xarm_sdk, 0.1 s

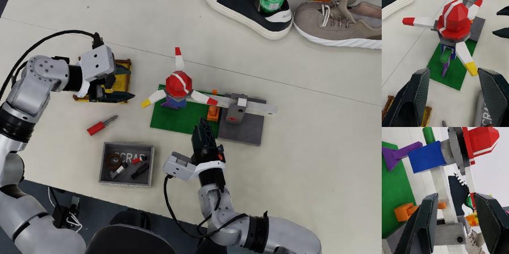R 321 -11 144, 88 45 -15, 28 -23 93, 35. L 350 148 206, 37 -72 -59, -88 -47 2, 48. Camera 79 -60 947, 28 8 -96, 27 -96 0
right.set_servo_cartesian([321.0, -11.0, 144.2, 99.4, -18.9, 114.3])
right.set_gripper_position(367)
left.set_servo_cartesian([350.1, 147.6, 205.9, 178.0, -54.0, -60.7])
left.set_gripper_position(504)

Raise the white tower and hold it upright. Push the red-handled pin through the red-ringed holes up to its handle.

right.set_servo_cartesian([328.0, -10.4, 119.1, 98.2, -12.0, 111.5])
right.set_gripper_position(371)
left.set_servo_cartesian([328.0, 168.8, 190.1, 177.1, -52.9, -54.8])
left.set_gripper_position(494)
